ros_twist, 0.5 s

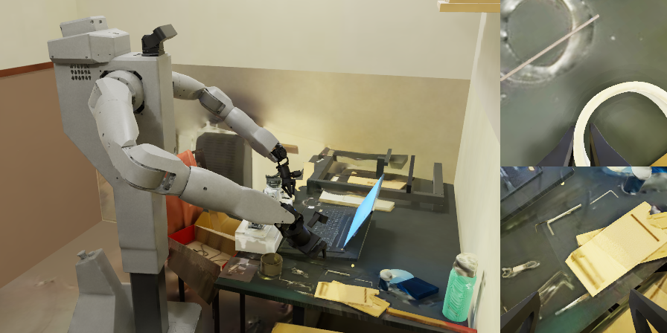R 695 -375 157, 48 39 -78, 63 -78 1, 74. L 617 407 19, 33 -40 -86, -77 -64 0, 12. Camera 608 -1698 933, -9 94 -34, 100 9 0

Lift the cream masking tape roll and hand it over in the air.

right_twist: {linear: {x: 0.000, y: 0.000, z: 0.000}, angular: {x: 0.00, y: 0.00, z: 0.00}}
right_gripper: {position: 0.075}
left_twist: {linear: {x: 0.000, y: -0.001, z: 0.000}, angular: {x: 0.00, y: 0.00, z: 0.00}}
left_gripper: {position: 0.004}
